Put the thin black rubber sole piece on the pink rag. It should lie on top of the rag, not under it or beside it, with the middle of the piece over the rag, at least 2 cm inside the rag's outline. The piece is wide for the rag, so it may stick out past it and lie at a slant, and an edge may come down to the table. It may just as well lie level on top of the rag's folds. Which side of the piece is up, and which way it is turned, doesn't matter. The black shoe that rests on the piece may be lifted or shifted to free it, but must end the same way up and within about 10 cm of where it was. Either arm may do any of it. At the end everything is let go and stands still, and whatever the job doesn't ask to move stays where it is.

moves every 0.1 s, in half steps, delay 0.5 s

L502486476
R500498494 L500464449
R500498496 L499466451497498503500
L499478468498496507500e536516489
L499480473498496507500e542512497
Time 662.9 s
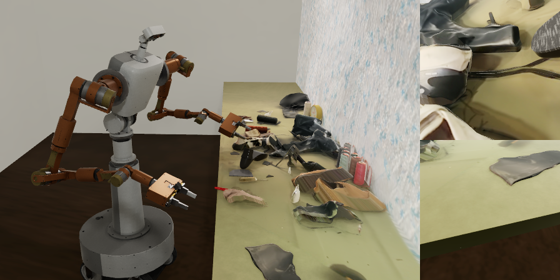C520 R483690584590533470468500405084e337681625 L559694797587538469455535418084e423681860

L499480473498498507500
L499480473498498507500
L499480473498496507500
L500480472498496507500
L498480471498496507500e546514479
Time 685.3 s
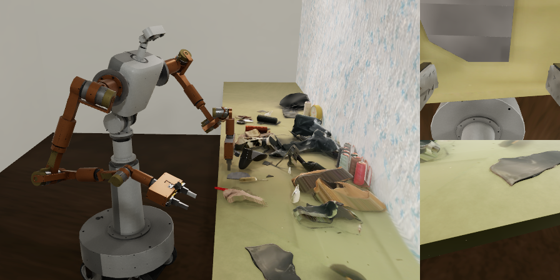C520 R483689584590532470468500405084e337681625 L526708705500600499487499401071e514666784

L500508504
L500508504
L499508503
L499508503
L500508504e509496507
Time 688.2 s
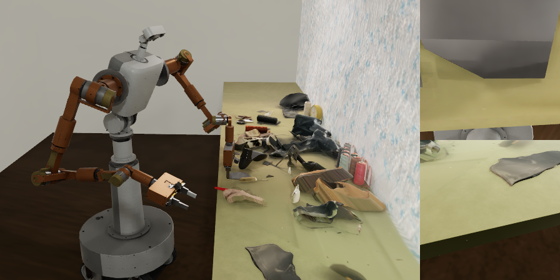C520 R483689584590532470468500405084e337681625 L526719709500600500486500401081e515668790

L500506500
L500508500
L500506500
L500500500
hold
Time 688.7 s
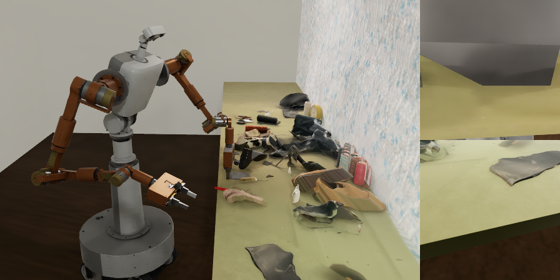C520 R483689584590532470468500405084e337681625 L526721709500600500486500401081e515669790

L500500500
L499498503
L499496503
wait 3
L505500502
L509500501
L509500501
L508500504
L507500502
L508500499
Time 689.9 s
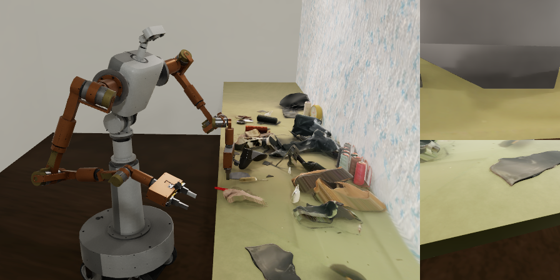C520 R483689584590532470468500405084e337681625 L526721710500600500486500401081e515669790

L509500501
L509500501
L510502498
L510500498
L510500498
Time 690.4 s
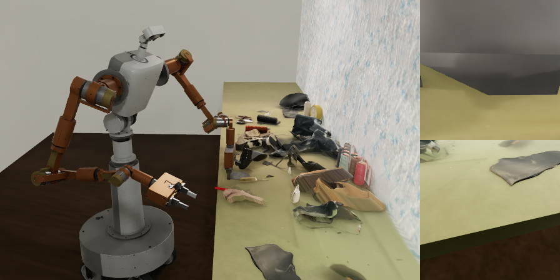C520 R483689584590532470468500405084e337681625 L527721710500600500485500401081e515668791

L508500499
L504500500
hold
hold
hold
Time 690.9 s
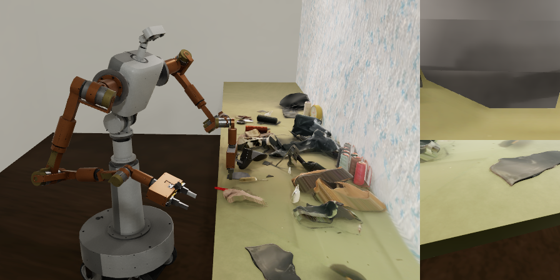C520 R483689584590532470468500405084e337681625 L530721710500600500485500401081e516668791

L500500500500500500495
L500500500500500500495
L500500500500500500490
L500500500500500500495
L500500500500500500490
L500500500500500500495
L500500500500500500495
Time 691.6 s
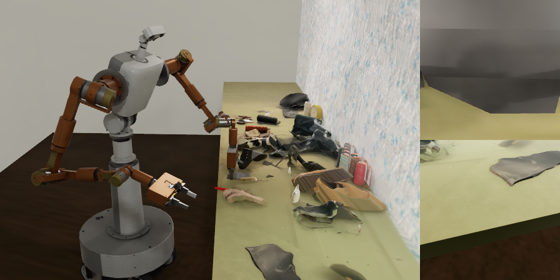C520 R483689584590532470468500405084e337681625 L530721710500600500485500401078e517667791

L500500500500500500495
L500500500500500500505
hold
hold
L496498506
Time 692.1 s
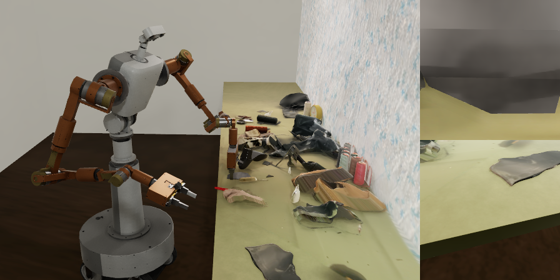C520 R483689584590532470468500405084e337681625 L530721710500600500485500401077e517667791

L491496510
L487492511
L487484511
L493476509
L495470504
L496468501
L498470501
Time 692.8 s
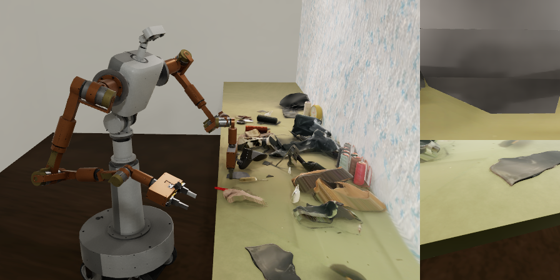C520 R483689584590532470468500405084e337681625 L529721711500600501486501401077e517668792

L498484501
hold
hold
hold
L499490492
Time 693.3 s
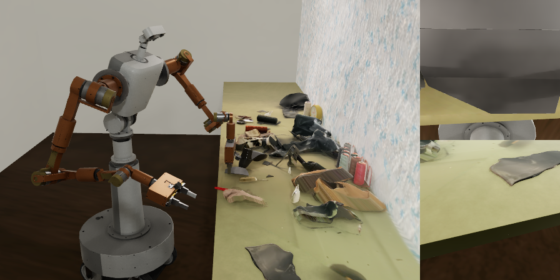C520 R483689584590532470468500405084e337681625 L527714713500600501486501401077e517668792

L498478484
L498468471497502499500
L497462463495502498500
L498470467
L500484472496500500500
L501488474
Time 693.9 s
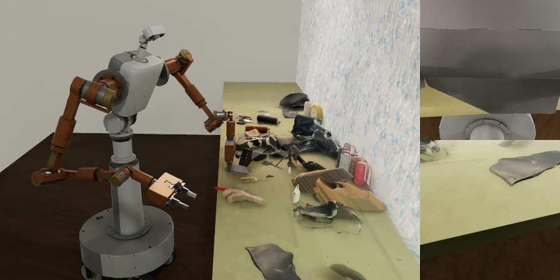C520 R483689584590532470468500405084e337681625 L527711712500600501486501401077e518666790

L499488475497502499500
L499488473
L499490475
L501492474497500499500
L500496472
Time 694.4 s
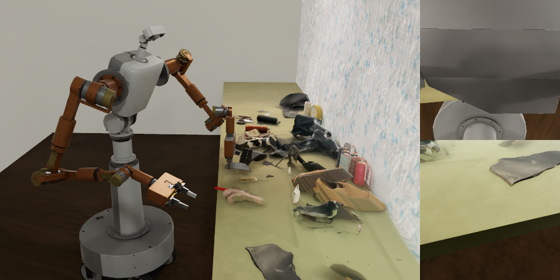C520 R483689584590532470468500405084e337681625 L527705704501600498485498401077e518663784

L499498473497502499500e510482486
L500498472e510480488
L503498473
L500496472497500499500
L499498479
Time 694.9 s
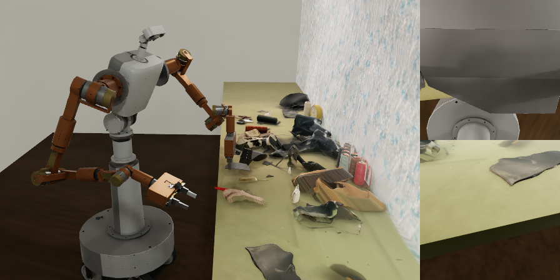C520 R483689584590532470468500405084e337681625 L527702697502600496485496401077e518660779

L501500478
L501498474497502499500e508480486
L500498472e510478488
L500498472
L500498472497500499500
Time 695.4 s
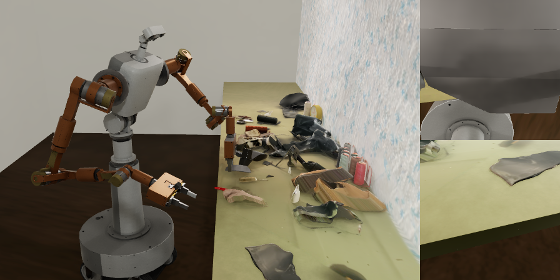C520 R483689584590532470468500405084e337681625 L527702690502600493484494401077e519655774

L500498472
L501500480
L501498478497502499500
L499498475e510476486
L499498473e511472483
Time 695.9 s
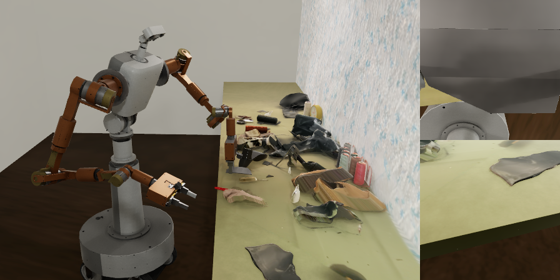C520 R483689584590532470468500405084e337681625 L527702682503600491483492402077e520651770

L502496470
L502498470497502499500
L498498471
L499500481
L501498478497500499500e507478489
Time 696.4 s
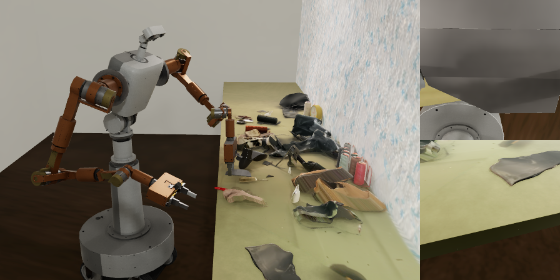C520 R483689584590532470468500405084e337681625 L527701676504599490482491402077e519647765

L500498472e506474487
L500498472
L500498472497502499500
L499498473
L500498472
